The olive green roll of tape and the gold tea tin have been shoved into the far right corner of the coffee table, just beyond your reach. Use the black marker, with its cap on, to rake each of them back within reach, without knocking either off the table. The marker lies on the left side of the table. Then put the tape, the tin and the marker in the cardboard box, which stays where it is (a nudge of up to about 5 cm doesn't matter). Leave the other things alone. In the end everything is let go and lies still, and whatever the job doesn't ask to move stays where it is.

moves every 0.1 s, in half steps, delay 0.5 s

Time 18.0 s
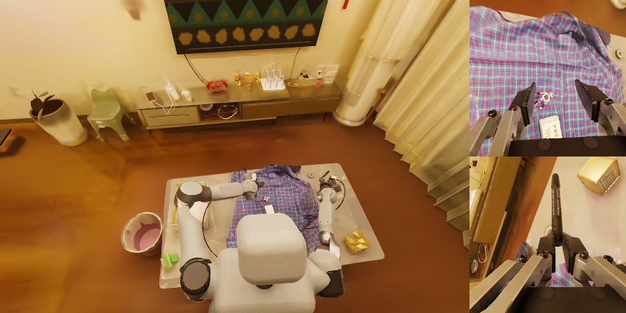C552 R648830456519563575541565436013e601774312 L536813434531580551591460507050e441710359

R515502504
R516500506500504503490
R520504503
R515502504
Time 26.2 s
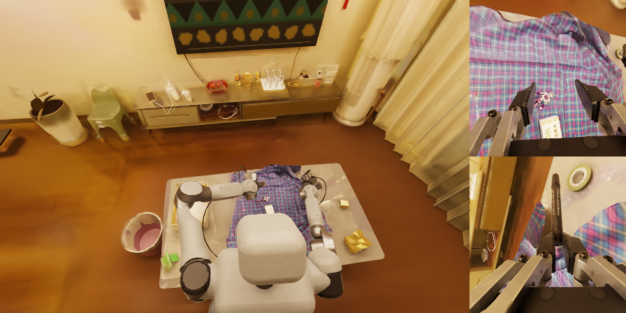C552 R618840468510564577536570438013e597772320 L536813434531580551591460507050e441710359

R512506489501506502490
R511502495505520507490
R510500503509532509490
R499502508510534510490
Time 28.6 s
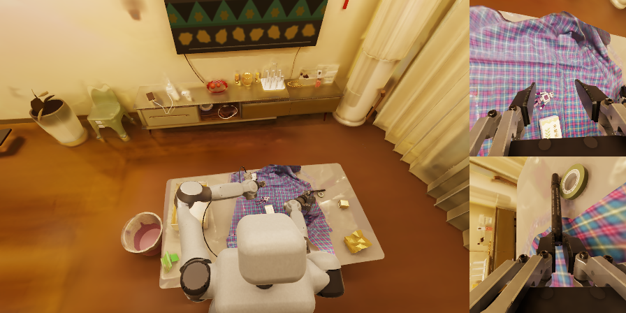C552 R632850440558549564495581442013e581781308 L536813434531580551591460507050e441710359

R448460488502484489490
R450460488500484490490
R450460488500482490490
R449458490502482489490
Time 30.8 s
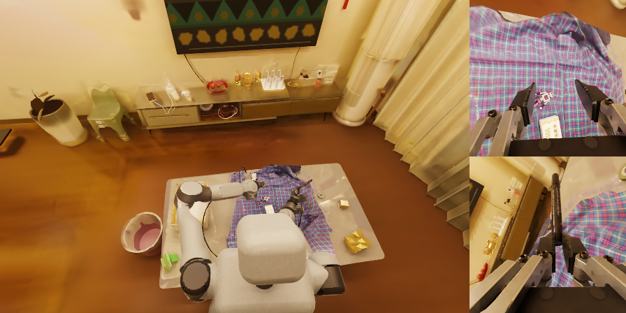C552 R602824434542536584536578449013e591784284 L536813434531580551591460507050e441710359

R436502489501470480490 L503502500
R436502489501468480490 L503502500
R439502489499468478490 L501502502
R437502490499468478490e522490497 L501502502
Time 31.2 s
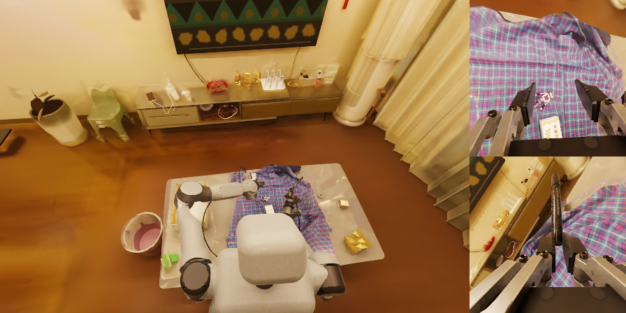C552 R589824433527530592558571460013e596782280 L536813435531580552591460507050e441710359

R437500490501468480490e519492499 L501502502
R439502489501470480490 L501502502
R440502491501470480490 L500502500
R434498493501468480490 L500502500
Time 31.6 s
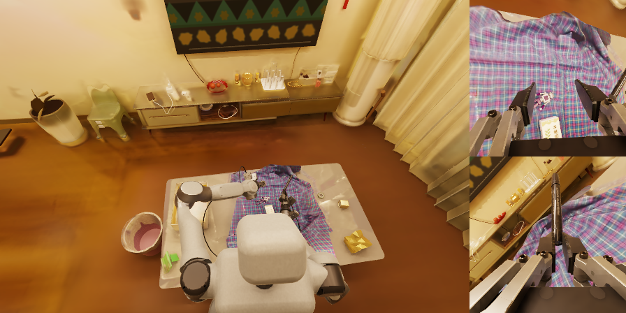C552 R576824431510527596576560475013e603780279 L536813435531580551591460507050e441711359

R437494493502468479490
R435494494502468479490 L501502502
R438490488502472482490
R441482483501474484490
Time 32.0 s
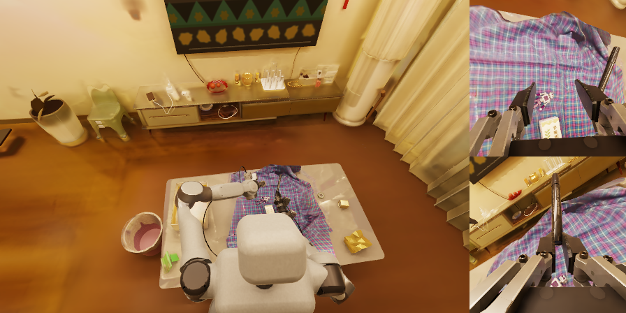C552 R563825429492526596588547494013e608778279 L536813435531580551591460507050e441711359

R449474472502480489490
R461464469501486492490
R471468469499492496490 L500502500
R479474473500496497490e506496481
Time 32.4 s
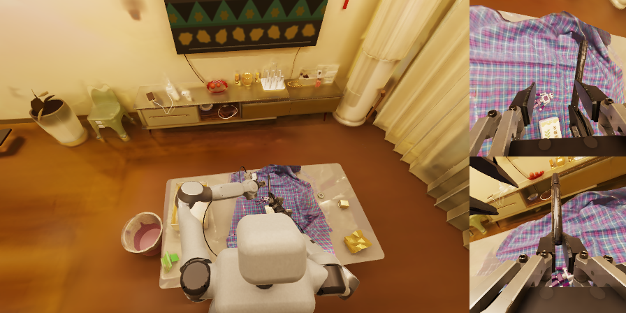C552 R549825427475529592593533515013e613775282 L536813435531580551591459507050e441711359

R487486485e500500486 L500502500500500500460
R497494495 L501500502500500500460
R504496502 L500500500500500500461
L500500500500500500480
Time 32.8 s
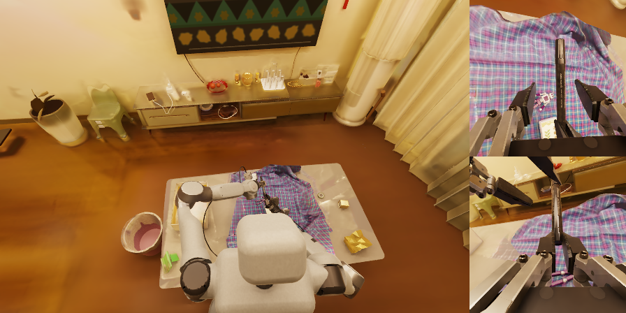C552 R541820422466531589593525527013e618772283 L536814435531580551591460507050e441711359

L498500501500500500488
L498500501500500500488
L498500501500500500488
R503498500500500500534
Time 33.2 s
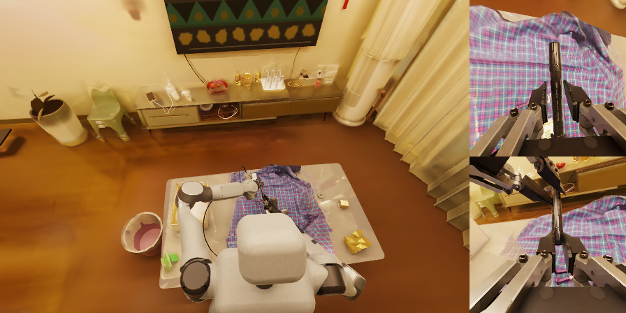C552 R538818419465531588593524528013e619772281 L537814435532580551591460507017e442711359

R503498500500500500534
R506502484500500500532 L491490511
R506508464500500500514 L483480521
R523514452497500500505 L458478517498500504490
R534514451494500499500 L441482503497500507490
R553510470493502497534 L431490492496502508490
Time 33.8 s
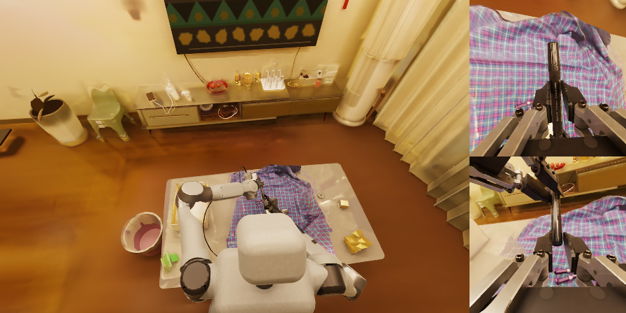C552 R539817419465531588593524528036e619771280 L536814435532580551591459507013e441711359

R558506486493504497534 L432498484495502506490
R564506494492506496524e523478481 L431496485495502506490
R563508495492504496507 L432498484496502508490
R563508495492504496500 L432496487496502508490
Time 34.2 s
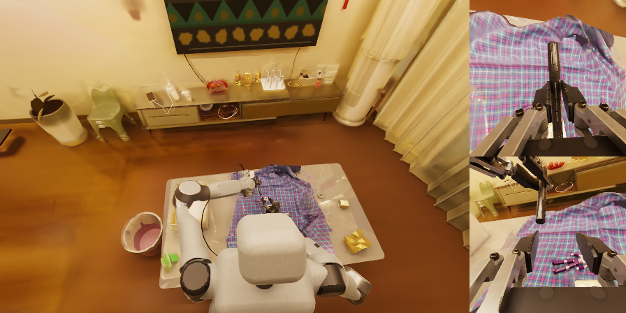C552 R542819412465532588593524528050e622769277 L530812437530581550592461507013e438708358

R567508497492504496500 L434498483495502506490
R564508497490504497500 L432496487496502508490
R565508496489506495500 L432496487496502508490
R563506495491504494500 L432496487495502506490
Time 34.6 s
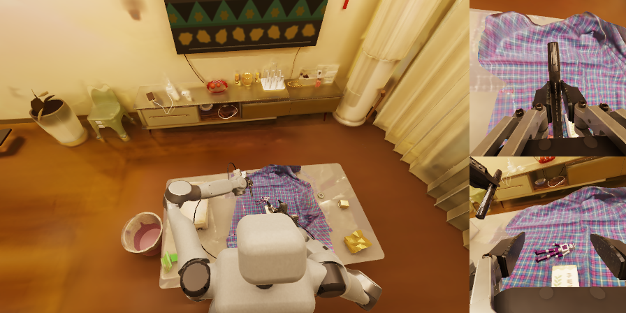C552 R555821410469537588594524523083e628764273 L516811434526585546594467507013e429704355

R563508495492504496500 L431496485495502506490
R565508496492504496500e516478489 L432496487497502507490
R565512496489504495500e515480490 L434496485497502507490e463494472
R569510498489506495500 L432498484495502506490e464496474
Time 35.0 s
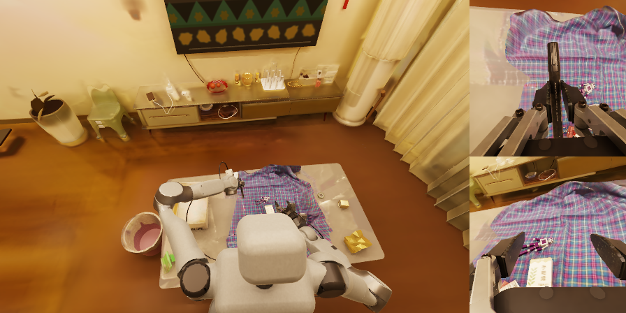C552 R569822409473544586596523518083e634758271 L502811431522588543596472507013e421700351

R569508498492506496500 L434496485495500506490
R568510496492506496500 L435496487496500508490
R567514495489506495500 L433496488496502508490
R568512496489504495500 L432498487495502506490
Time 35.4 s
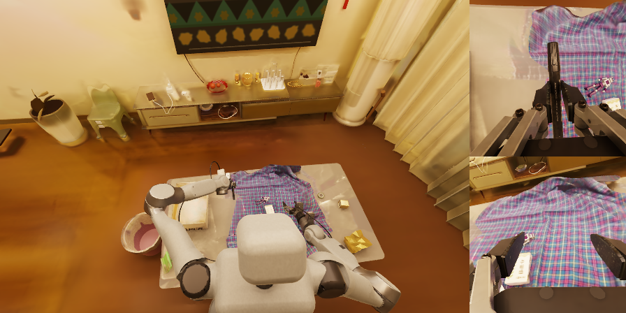C552 R581823409477550584597521514083e638752270 L487811428518590539597477507013e414697346

R568510496491504494500 L430496488495502506490
R570512495491506494500 L430496488496502508490
R567512495490506497500 L430496491497500507490
R568510496490504497500 L432496487496500505490
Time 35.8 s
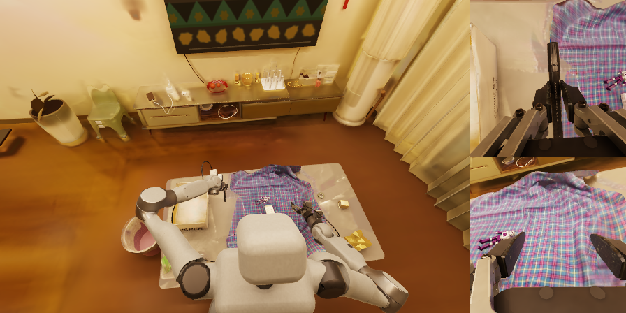C552 R595825409483555581598519508083e642747269 L473811425514593535598483507013e408695341

R571510497491504494500 L431498485495502506490
R571512497491506494500e506488498 L430498491496502508490
R570512495489506495500e504492499 L430498491496500508490e492476486
R570510495490506497500 L431502489496500505490e495474489
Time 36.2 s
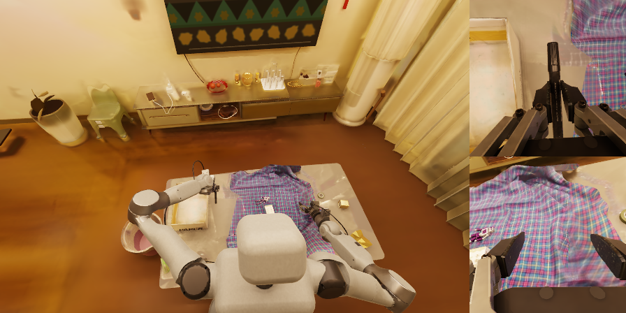C552 R610827408488562578599516503083e646742270 L457811421509595531599489506013e402692336

R571508497492506496500 L427506490497500507490
R570512495491506494500 L424514490496500508490
R570512495489506495500 L431518489496500505490
R570506499490506497500 L435524494
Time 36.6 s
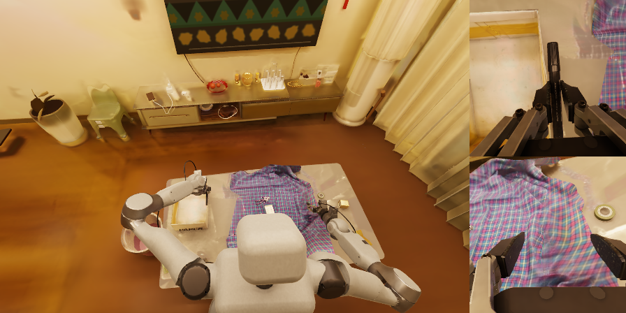C552 R622828408492566574599513499083e648738270 L444812418505596528600494505013e399691331

R572504501492506496500 L435534492497500502490e506492505
R570508499492504496500 L443546491e514494517
R570510499492504496500 L443548499
R572512498491506494500 L450556498
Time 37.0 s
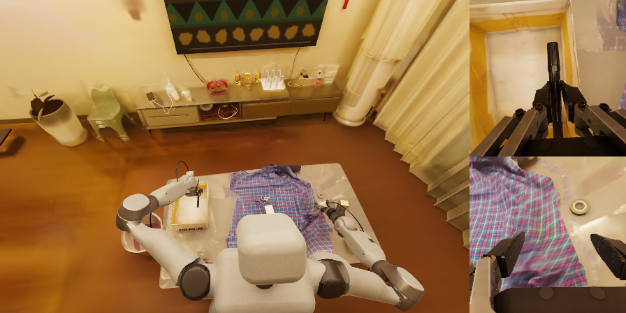C552 R636830407497571570599510494083e649736271 L430814416501597525600498504013e397688329

R568514499491506494500 L459562497
R567516502492504496500 L470566499e520528528
R568520503493504497500 L476570500e525530532
R569524505493506497500 L483572497
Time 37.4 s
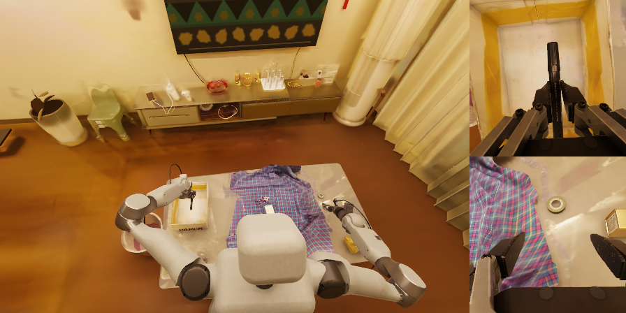C552 R650831407501575566599508491083e650734274 L419821415500597524600499504013e397688330

R561526504493506497500 L489568495
R539516504494504499500 L498544497
R531516503 L500536500
R528516505497500500500 L502534506e522518521
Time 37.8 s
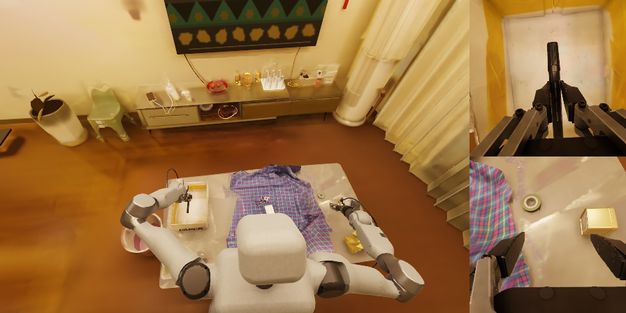C552 R663834407505579562599504487083e650734278 L411833415500597524600499504013e400694333

R531518503496502498500 L504534502e525516522
R524514503 L498528501
R517512503 L498520501
R513510501e503494515 L501516502
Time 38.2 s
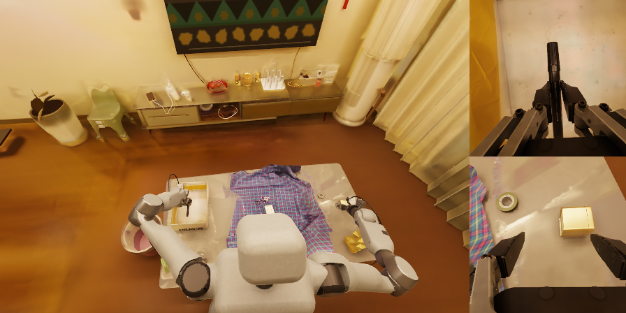C552 R673837408508581559599502484083e649737282 L409845414499597523600500504013e403701337

R511508502497500500500e503492515 L504514502
R513508498 L504514502
R513508501 L504514502e519504516
R510510500 L505514504e520504518
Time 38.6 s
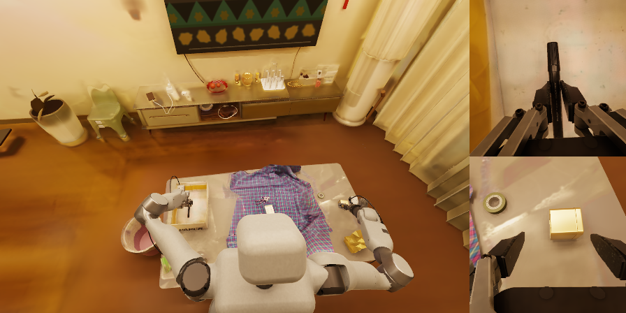C552 R678840409509581557599501484083e648739286 L409851414499597523600500504013e407705340

R506506501 L500510503
R502504499 L500502503
R499504498
R499504498
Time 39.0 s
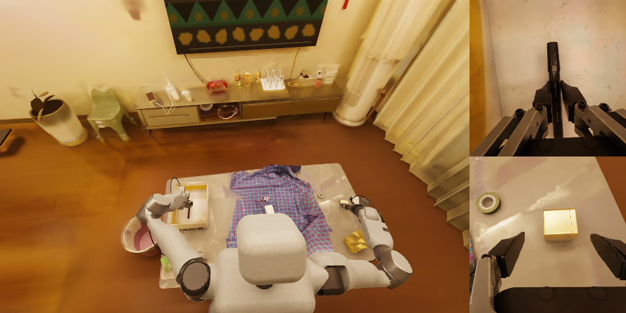C552 R681841410509582557599501483083e648738288 L409854414499597523600500505013e408707341

R499504498
R497504500
hold
hold
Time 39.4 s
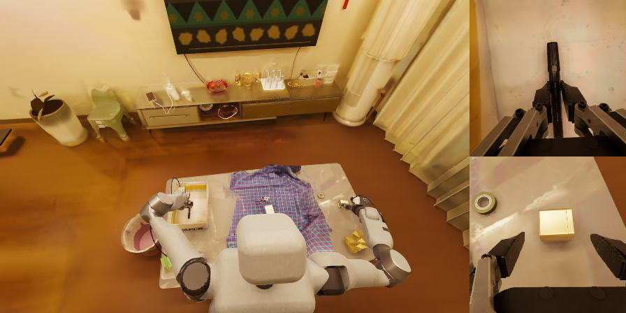C552 R682842410509582556599501483083e647739289 L409856414499597523600500504013e410707343

hold
hold
R502510503499494498500 L500500500500500500524
R503518508499488498500 L500500500500500500524
R509530516500486500500 L500500500500500500520
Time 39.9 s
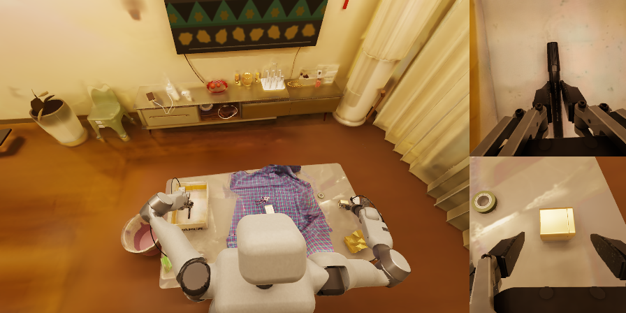C552 R682842410509582556599501484083e647739290 L409856414499597523600500504013e410707343

R512540524500486500500 L500500500500500500507
R513544525 L500496500
R513540525 L500490500e507484507
R509522516 L498472501e503468505
R509508506 L497460500
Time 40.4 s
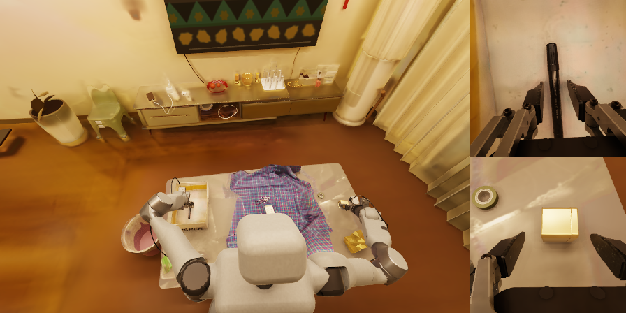C552 R681845412504582557600500492083e645742294 L410855414499597523600500504035e410707343

R510500500500502500460 L497448500
R503500500500502500460 L498444497
R498500501500500500460 L499440498
R497500500500500500460 L500440500
